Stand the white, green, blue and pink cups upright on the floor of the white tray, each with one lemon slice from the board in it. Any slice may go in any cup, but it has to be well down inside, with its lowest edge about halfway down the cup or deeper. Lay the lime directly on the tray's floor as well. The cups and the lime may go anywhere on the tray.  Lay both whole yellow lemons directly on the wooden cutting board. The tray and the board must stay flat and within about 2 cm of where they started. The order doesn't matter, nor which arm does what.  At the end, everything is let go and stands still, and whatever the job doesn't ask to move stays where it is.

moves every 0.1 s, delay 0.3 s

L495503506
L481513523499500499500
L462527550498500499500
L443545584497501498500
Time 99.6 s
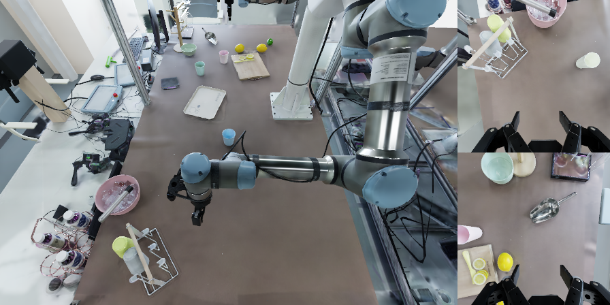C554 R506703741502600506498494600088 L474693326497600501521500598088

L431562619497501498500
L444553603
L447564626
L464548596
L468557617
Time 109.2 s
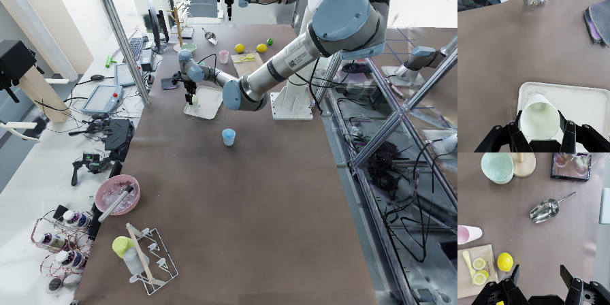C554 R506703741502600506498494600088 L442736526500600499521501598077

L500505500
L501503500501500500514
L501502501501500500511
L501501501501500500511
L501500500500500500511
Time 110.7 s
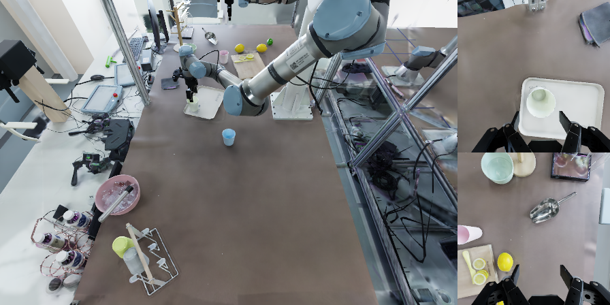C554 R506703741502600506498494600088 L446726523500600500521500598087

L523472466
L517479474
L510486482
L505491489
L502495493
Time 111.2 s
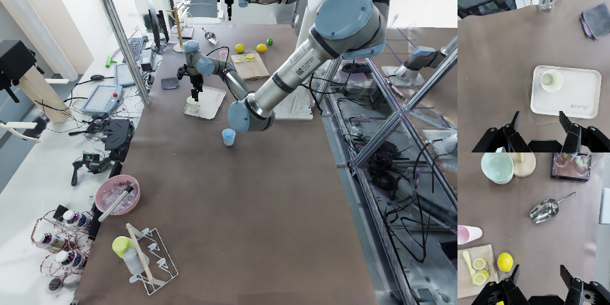C554 R506703741502600506498494600088 L456714510500600500521500598087

L500497495
L499498497
L498498497
L498498498
L498499498
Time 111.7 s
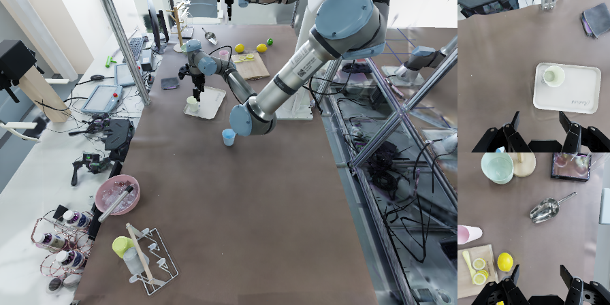C554 R506703741502600506498494600088 L459712507500600500521500598087

hold
hold
hold
hold
hold
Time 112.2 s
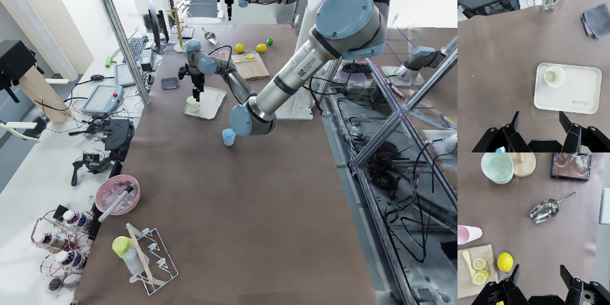C554 R506703741502600506498494600088 L458711506500600500521500598087

L504505495
L515517479
L531533455
L552547430
L572555407
L562544423
L572539413
L578531410
L584523407
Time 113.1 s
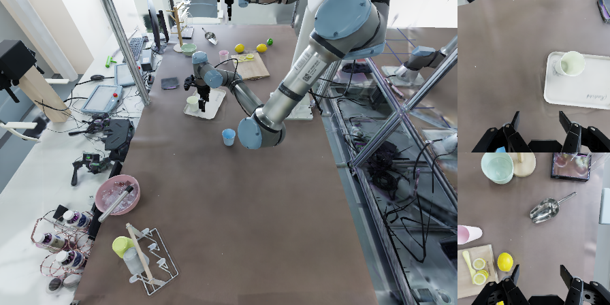C554 R506703741502600506498494600088 L468721490500600500521500598087

L581515413
L566507432
L545502455
L528500474
L515499488
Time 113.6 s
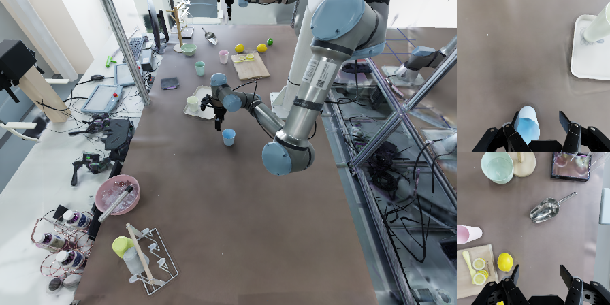C554 R506703741502600506498494600088 L490731463500600500521500598087

L508499495
L504499499
L503500501
L502500502
L501500502
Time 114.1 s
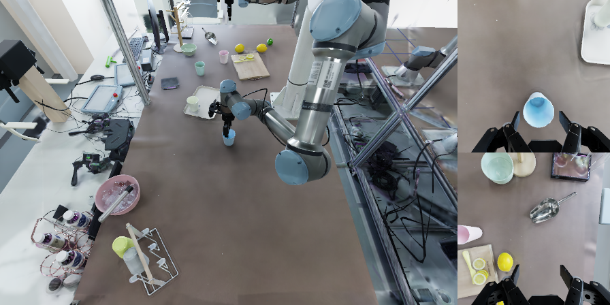C554 R506703741502600506498494600088 L499731454500600500521500598087

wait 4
L500503499
L500506498
L500510498
L501513498
L501516498
L501518498
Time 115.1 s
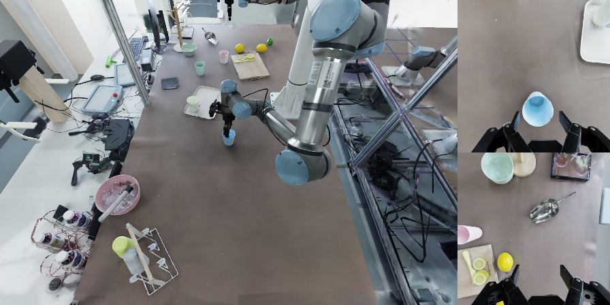C554 R506703741502600506498494600088 L500731455500600500521500598087

L500519498
L500520498
L500518498
L500516499
L500512499
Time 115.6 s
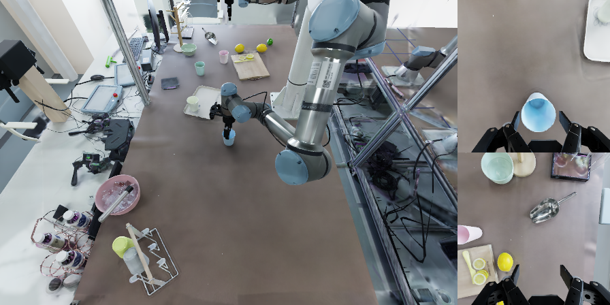C554 R506703741502600506498494600088 L500736455500600500521500598087

L500509499
L500505499
L500503499
L500500500500500500460
L500499500500500500460
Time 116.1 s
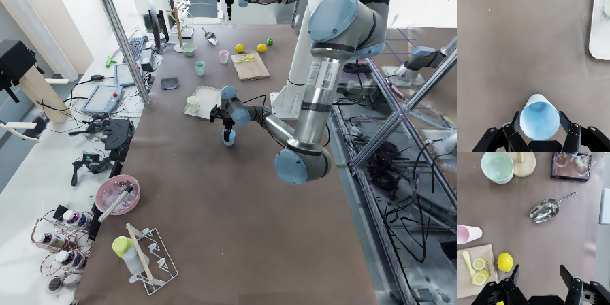C554 R506703741502600506498494600088 L500740454500600500521500598087

L500497500500500500460
L500496500
L500495499500500500460
L500493499500500500460
L500487499500500500460
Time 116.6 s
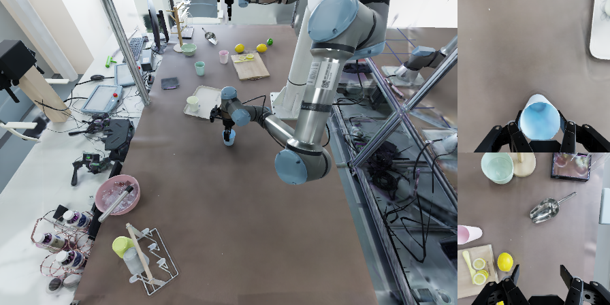C554 R506703741502600506498494600088 L500740454500600500521500598077

L499480498
L496468504
L493458510
L487452520
L482448529
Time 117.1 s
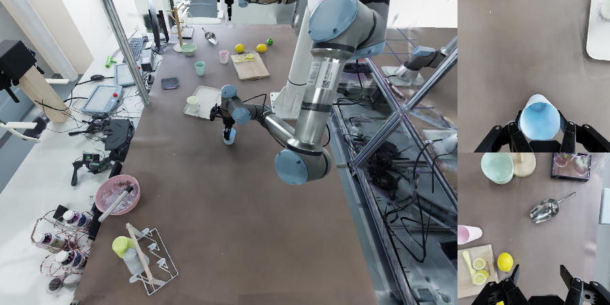C554 R506703741502600506498494600088 L500737455500600500521500598077

L481453531
L481458530
L485467524
L488475518
L492483512
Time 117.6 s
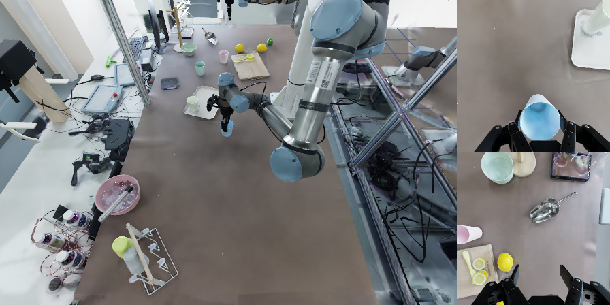C554 R506703741502600506498494600088 L496724461500600500521500598077

L495490507
L497494503
L498496501
L499497500
L499498499
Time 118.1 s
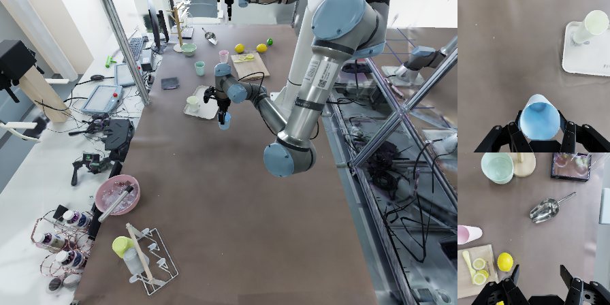C554 R506703741502600506498494600088 L493718466500600500521500598077

hold
hold
hold
hold
hold
